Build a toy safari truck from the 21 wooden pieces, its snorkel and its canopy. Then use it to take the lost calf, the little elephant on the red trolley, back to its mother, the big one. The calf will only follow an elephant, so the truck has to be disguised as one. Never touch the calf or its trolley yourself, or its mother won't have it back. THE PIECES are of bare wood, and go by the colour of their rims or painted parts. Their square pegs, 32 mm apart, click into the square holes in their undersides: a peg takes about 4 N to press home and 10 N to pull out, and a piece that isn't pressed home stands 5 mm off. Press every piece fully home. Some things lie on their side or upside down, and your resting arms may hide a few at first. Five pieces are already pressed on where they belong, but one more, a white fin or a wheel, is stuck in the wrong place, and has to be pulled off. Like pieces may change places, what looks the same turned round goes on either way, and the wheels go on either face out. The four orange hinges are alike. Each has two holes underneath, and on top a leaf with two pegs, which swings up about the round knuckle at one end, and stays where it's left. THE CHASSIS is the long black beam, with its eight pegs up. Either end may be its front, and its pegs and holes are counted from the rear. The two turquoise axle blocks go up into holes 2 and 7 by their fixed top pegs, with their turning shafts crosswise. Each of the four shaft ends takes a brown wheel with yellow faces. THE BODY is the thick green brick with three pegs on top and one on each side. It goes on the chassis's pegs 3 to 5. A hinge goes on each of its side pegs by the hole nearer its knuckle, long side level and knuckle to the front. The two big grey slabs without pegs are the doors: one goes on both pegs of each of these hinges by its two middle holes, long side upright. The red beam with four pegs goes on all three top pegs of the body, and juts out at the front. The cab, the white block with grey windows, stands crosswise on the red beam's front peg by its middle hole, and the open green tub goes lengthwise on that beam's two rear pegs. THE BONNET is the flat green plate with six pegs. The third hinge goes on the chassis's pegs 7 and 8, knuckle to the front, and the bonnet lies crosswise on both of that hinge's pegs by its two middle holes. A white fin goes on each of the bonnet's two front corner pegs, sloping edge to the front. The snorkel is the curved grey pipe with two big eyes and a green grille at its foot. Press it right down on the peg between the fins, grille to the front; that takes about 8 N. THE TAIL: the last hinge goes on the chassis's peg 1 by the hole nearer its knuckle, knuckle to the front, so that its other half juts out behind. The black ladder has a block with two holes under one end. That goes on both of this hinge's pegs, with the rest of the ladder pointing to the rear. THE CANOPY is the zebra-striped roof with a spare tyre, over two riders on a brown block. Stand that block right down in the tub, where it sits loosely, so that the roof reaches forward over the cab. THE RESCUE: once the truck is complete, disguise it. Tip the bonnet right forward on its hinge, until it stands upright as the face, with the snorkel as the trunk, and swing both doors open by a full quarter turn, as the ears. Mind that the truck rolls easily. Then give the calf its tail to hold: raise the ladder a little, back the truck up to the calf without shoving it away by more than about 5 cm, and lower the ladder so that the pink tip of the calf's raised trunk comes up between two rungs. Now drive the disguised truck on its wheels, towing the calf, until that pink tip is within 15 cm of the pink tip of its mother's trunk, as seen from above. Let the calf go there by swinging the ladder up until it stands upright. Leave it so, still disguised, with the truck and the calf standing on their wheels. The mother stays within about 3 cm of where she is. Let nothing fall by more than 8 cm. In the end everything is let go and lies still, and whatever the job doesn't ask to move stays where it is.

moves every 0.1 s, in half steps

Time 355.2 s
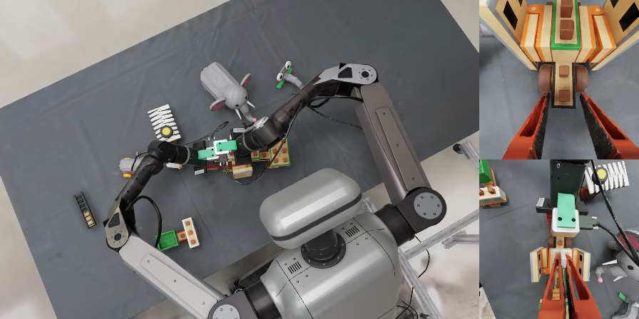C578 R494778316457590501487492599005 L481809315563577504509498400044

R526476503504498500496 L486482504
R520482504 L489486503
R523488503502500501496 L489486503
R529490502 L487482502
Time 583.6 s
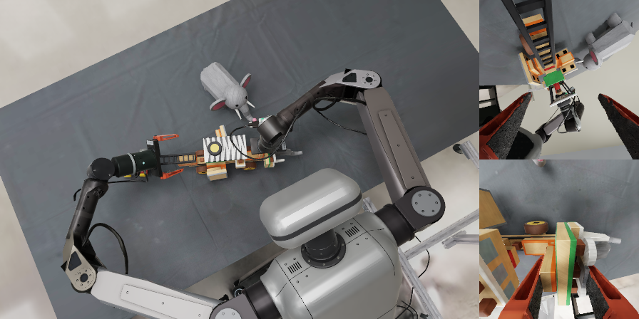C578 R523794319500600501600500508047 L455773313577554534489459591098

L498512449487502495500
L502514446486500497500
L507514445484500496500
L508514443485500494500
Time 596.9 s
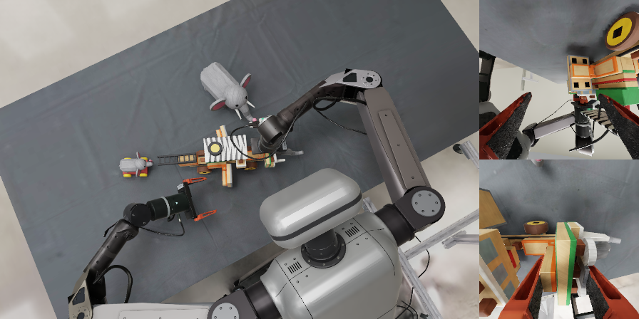C578 R523794319500600501600500509047 L478787283578555530468494594098

L481492481494504506500
L481492481495504509500
L479492480495504509500
L486496479494506506500
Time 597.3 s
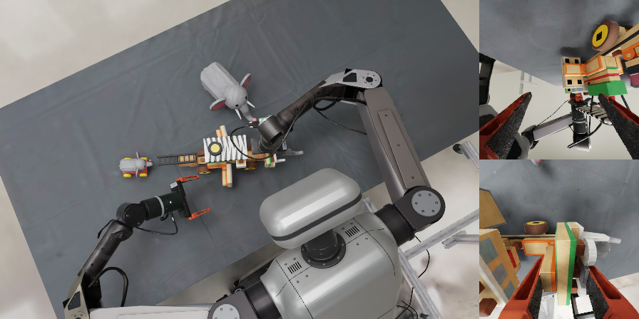C578 R523794319500600501600500509047 L473784284574558532467490594098

L488498484493506505500
L487498491494504506500
L484496496494504508500
L483498498494504508500
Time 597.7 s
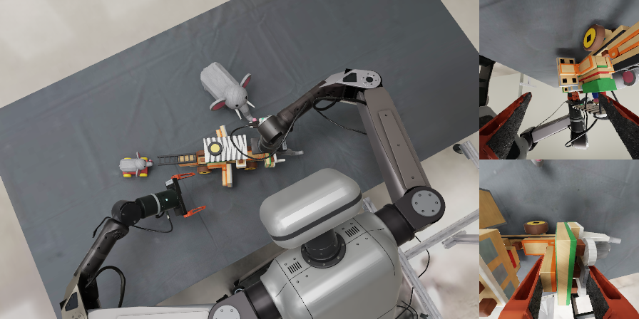C578 R523794319500600501600500509047 L470782286572561533467488593098

L483498498494504508500
L484500496494504508500
L483500498494504508500
L488500496494504506500
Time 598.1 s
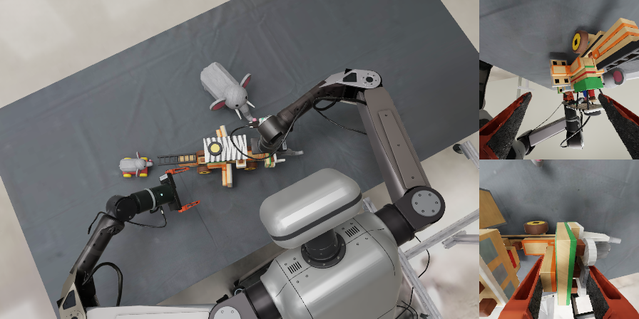C578 R523794319500600501600500509047 L466780290569564535466486593098

L492502498493506505500
L491506500492504507500
L492506507492504507500
L493506505492504507500
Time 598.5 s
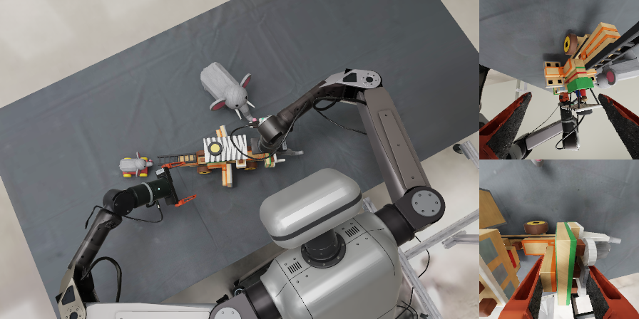C578 R523794319500600501600500509047 L463779294566566536466484593098

L492504507492504507500
L491504504492506507500
L490506506492504507500
L494508503493504505500
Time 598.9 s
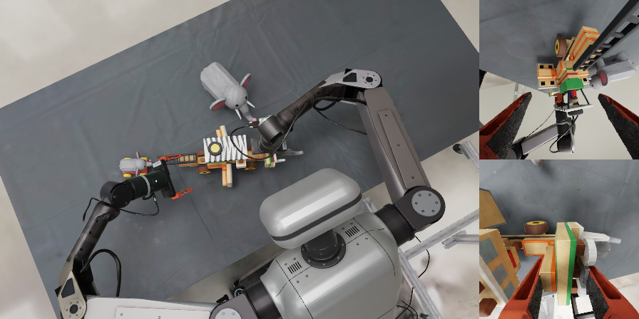C578 R523794319500600501600500509047 L460777300563569537466482592098

L496508503491504504500
L497510505490504506500
L497510510490504506500
L498512508490504506500
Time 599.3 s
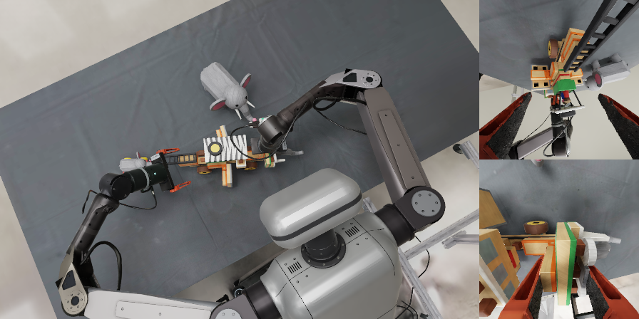C578 R523794319500600501600500509047 L458777304561570537465482592098

L498512508490504506500
L497510510490504506500
L497510510488504505500
L499512506488504505500
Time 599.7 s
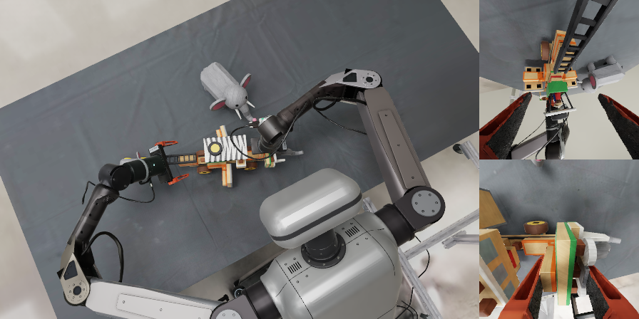C578 R523794319500600501600500509047 L457776310558573536465482592098

L502514505488502505500
L501516507488502505500
L502516510488504505500
L503516511488504505500
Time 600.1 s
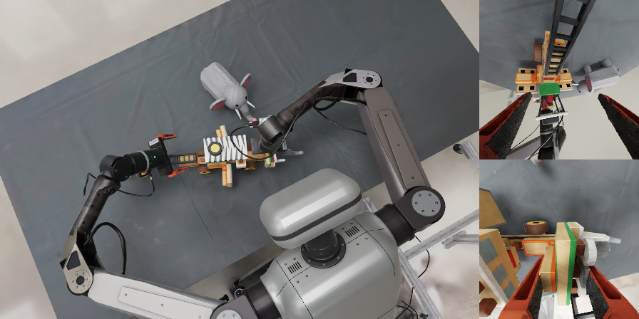C578 R523794319500600501600500509047 L456777315556575536464483592098

L503516511488502505500
L503516511488502505500
L502516510488502505500
L503516506488502505500
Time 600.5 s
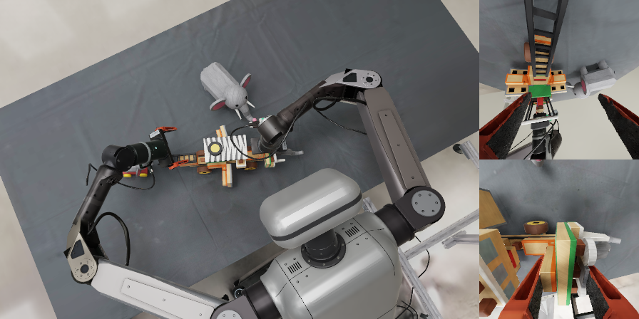C578 R523794319500600501600500509047 L456778321554576535463484592098

L506518506488502505500
L506520506488502505500
L507522508486502504500
L509522509486502504500
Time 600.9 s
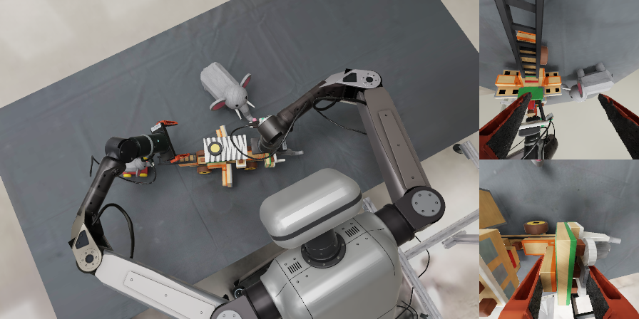C578 R523794319500600501600500509047 L456779327552579534462485591098

L510520510486502504500
L510520507486502504500
L509520509486502504500
L507520504489502503500
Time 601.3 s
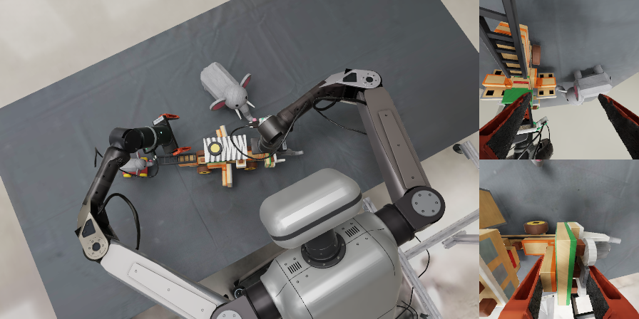C578 R523794319500600501600500509047 L457781333550580532461487591098

L511522501489502503500
L511526501486500504500
L513528505485500503500
L516528504485502503500
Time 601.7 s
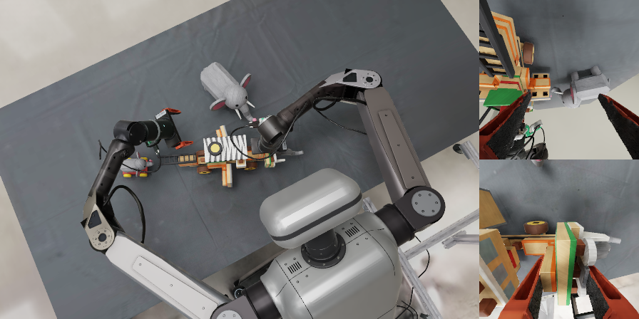C578 R523794319500600501600500509047 L458782338548582532459489591098

L517530502485502503500
L517532502485502503500
L514528496487502502500
L515528492486502501500
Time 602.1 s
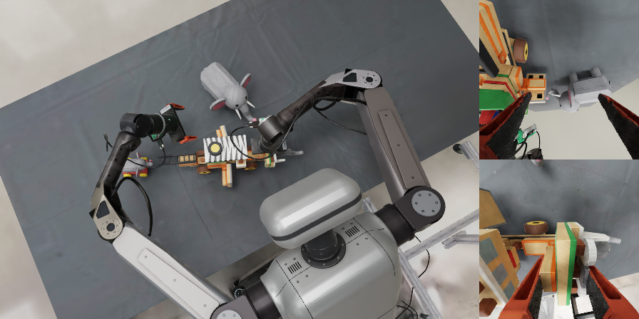C578 R523794319500600501600500509047 L461785342547583530459491591098

L515530492486500501500
L519532494486500501500
L520532493486502501500
L515530492486502501500
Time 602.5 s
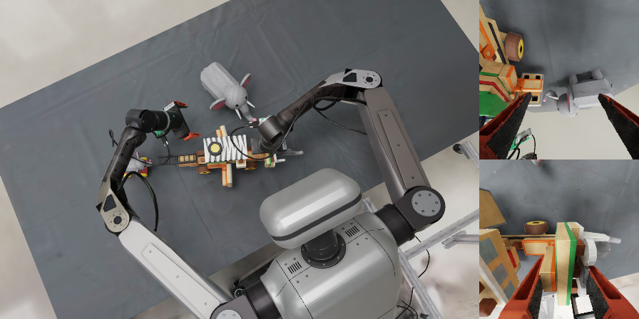C578 R523794319500600501600500509047 L463788345546584528457493590098

L515528490486502501500
L510524485488502501500
L511524483488502501500
L509526482487502502500
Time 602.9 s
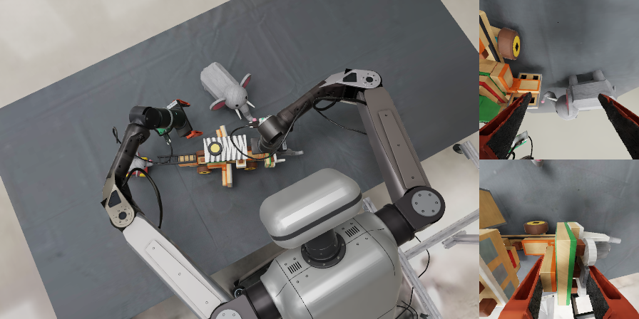C578 R523794319500600501600500509047 L465790346545585527456495590098

L511526483487502502500
L512524482487504500500
L510524481487504500500
L510522481488502501500
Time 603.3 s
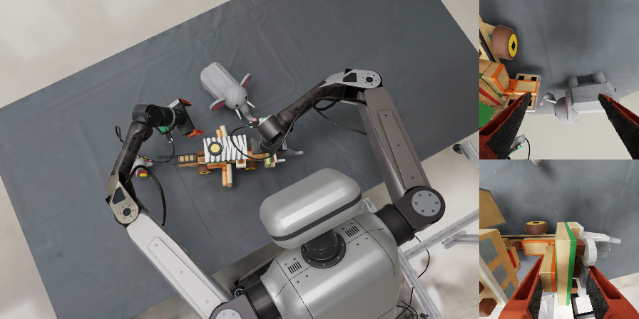C578 R523794319500600501600500509047 L466791348545585526456496590098

L512522482488502501500
L510522481488504501500
L509520480488504501500
L507518479488504501500
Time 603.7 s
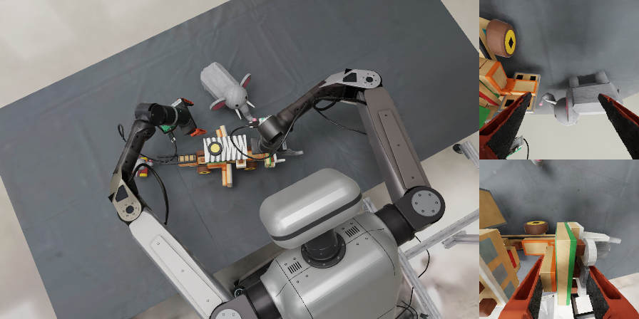C578 R523794319500600501600500509047 L467792348545586525456497590098

L505520478490502502500
L505520478490502502500
L506522476490504502500
L505520478491504500500
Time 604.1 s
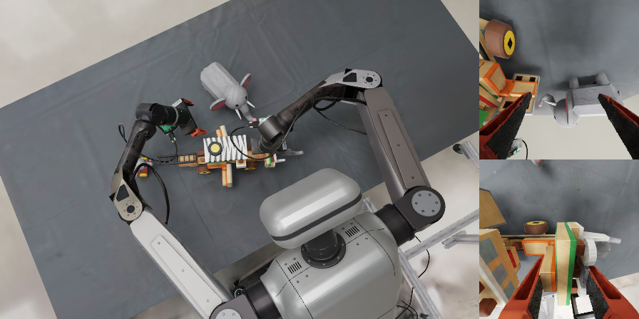C578 R523794319500600501600500509047 L467794348545586525455497589098

L507520479491504500500
L507518479491502500500
L505518478490502502500
L505518478490504502500
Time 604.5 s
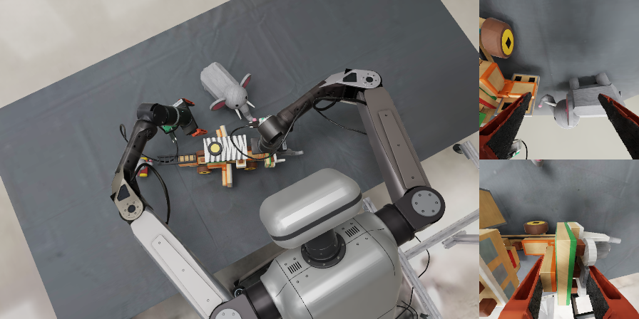C578 R523794319500600501600500509047 L468794349545586525455497589098

L505520478488504501500
L508520477489504499500
L506520476491504500500
L505518478491502500500
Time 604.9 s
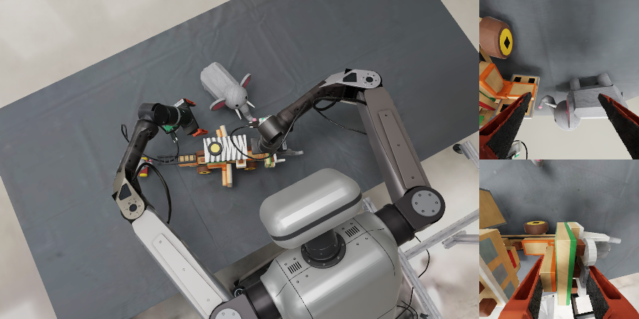C578 R523794319500600501600500509047 L468795349545586525456498590098

L503516477490502502500
L503516477490502502500
L502516479491504500500
L503514477491504500500
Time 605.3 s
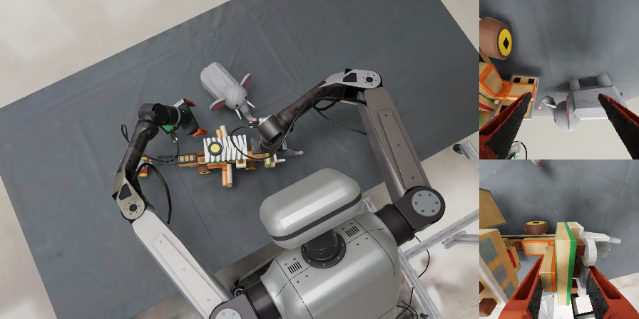C578 R523794319500600501600500509047 L468795349545586525456497590098

L505514478489504499500
L503514477490502502500
L503514477490502502500
L503514474490504502500
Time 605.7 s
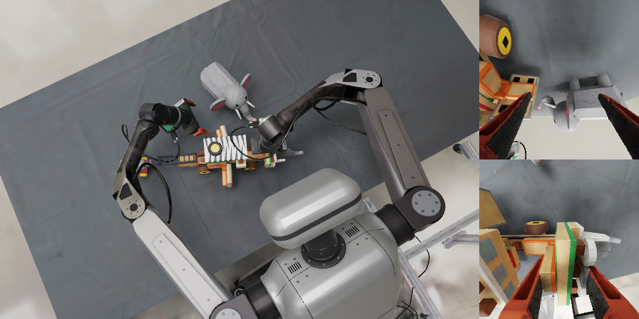C578 R523794319500600501600500509047 L469796349545586525455498589098

L502514476491504500500
L502514476491504500500
L502514476491504500500
L502514476491502500500
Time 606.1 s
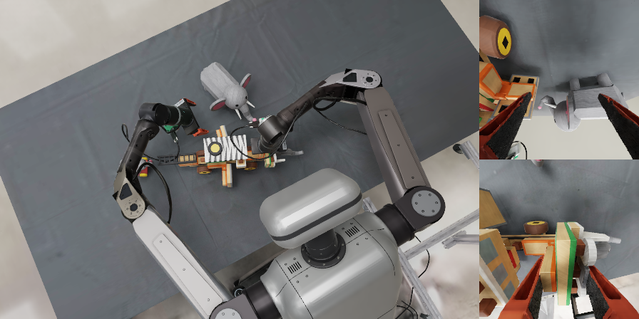C578 R523794319500600501600500509047 L469796349545586525456497590098

L502514476490502502500
L510518478491502500500
L520524479491504500500
L524534481491504500500
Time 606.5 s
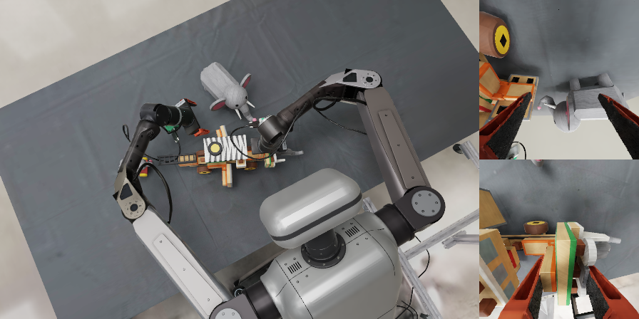C578 R523794319500600501600500509047 L469796349545586525455497589098

L524538481491504500500
L519536481491504500500
L520528484491502500500
L523522487490502502500
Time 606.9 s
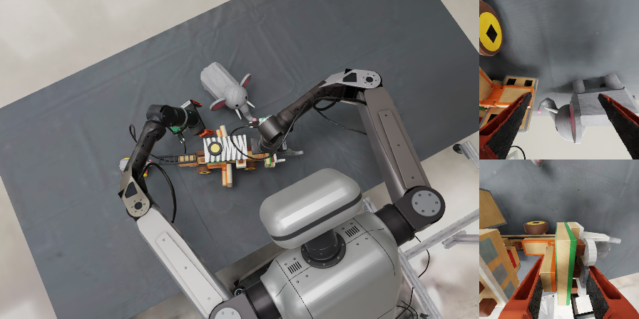C578 R523794319500600501600500509047 L474800350545586525456497590098

L520518484490502502500
L525516484491502500500
L527516483491502500500
L526514482491504500500
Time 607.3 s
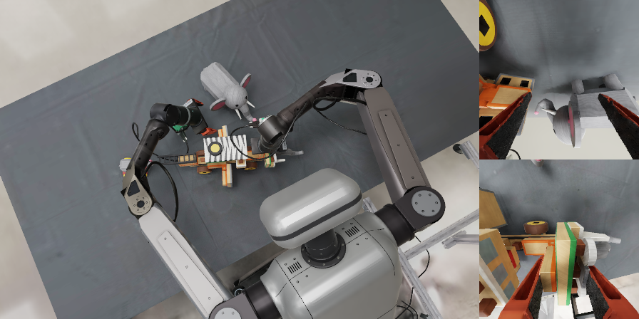C578 R523794319500600501600500509047 L475801351544586526454497589098

L527514480492506498500
L527514480492504498500
L525514479491504500500
L522514480491504500500
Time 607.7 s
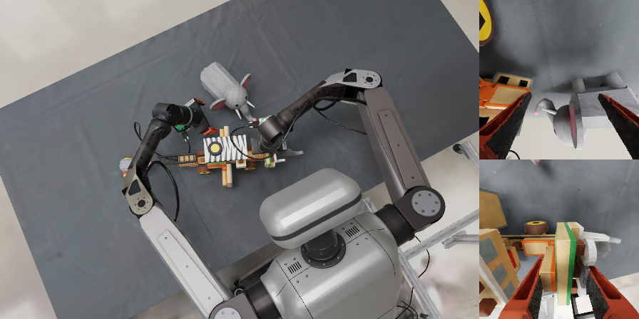C578 R523794319500600501600500508047 L476801352543586526454496589098

L514514478490504497500
L511512476490506497500
L506512476490504497500
L506512476491504500500
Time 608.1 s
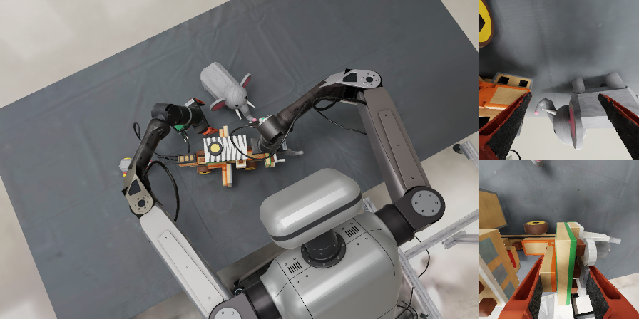C578 R523794319500600501600500508047 L476801352544586526454497589098

L502512476491504500500
L500512475491504500500
L495512475489502499500
L495514475489502499500
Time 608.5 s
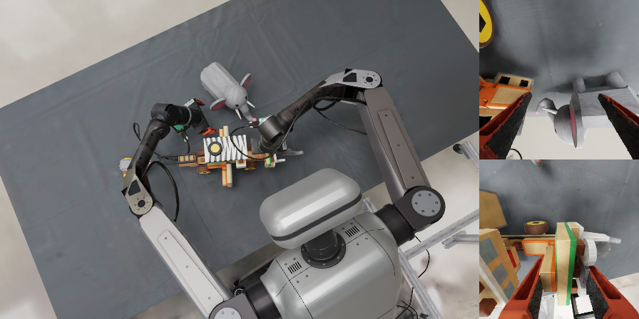C578 R523794319500600501600500508047 L476801352545586526455497589098

L495512475491504500500
L493514476490504502500
L493514476490502502500
L495514475490502502500
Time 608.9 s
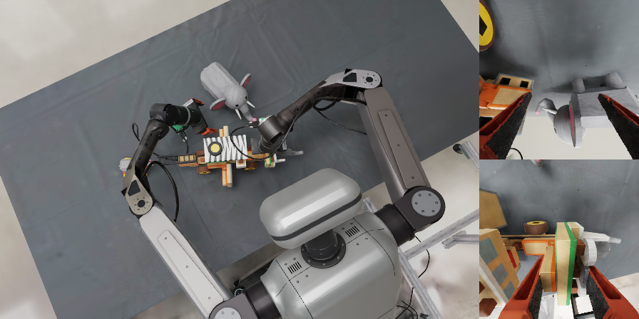C578 R523794319500600501600500508047 L475801351545586526455497589098

L495512475491502500500
L493512476491502500500
L493514476490502502500
L495514475490504502500
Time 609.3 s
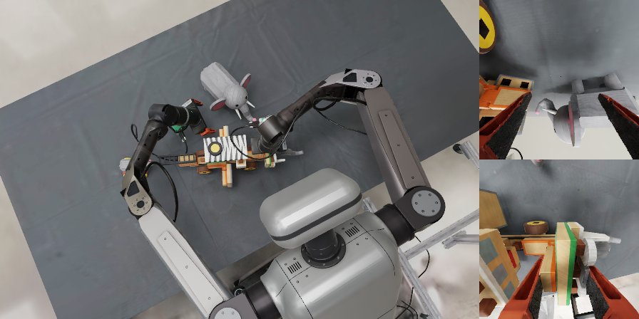C578 R523794319500600501600500508047 L474801351545585526455497589098

L497512476491504500500
L494512477489502499500
L493514476488502501500
L493514476490502502500
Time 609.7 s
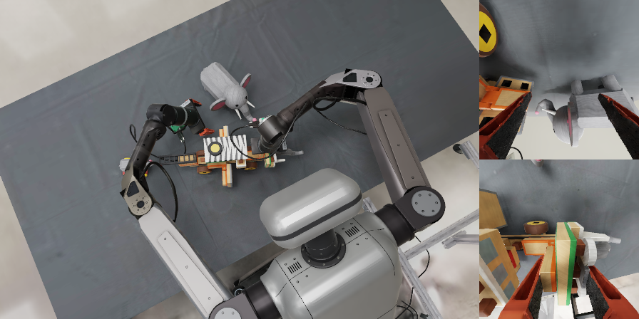C578 R523794319500600501600500508047 L473801351545585526455497589098

L495514475490504502500
L495512475490504502500
L497514476491502500500
L500514475491502500500
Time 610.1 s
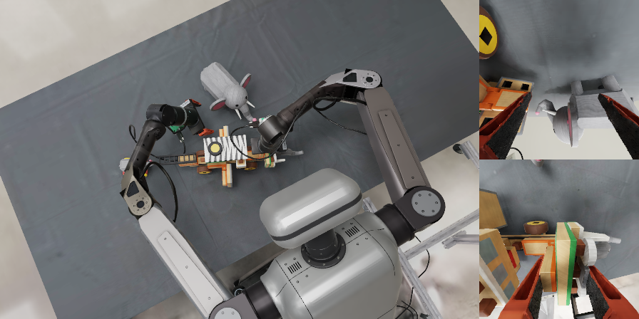C578 R523794319500600501600500508047 L472801351545586525455497589098

L500512475491502500500
L499512477490502502500
L501512478490504502500
L502512476491504500500
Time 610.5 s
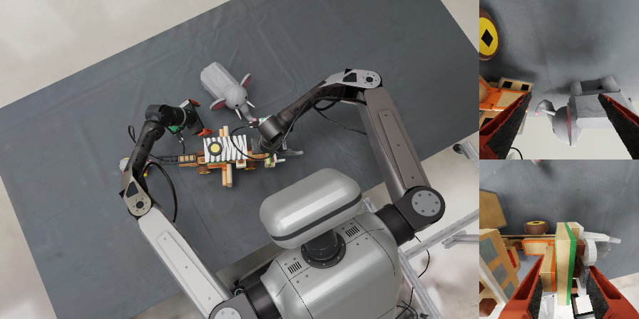C578 R523794319500600501600500509047 L472801351545586526455497589098

L502514476491504500500
L502512476491504500500
L503512477491502500500
L503512477490502502500
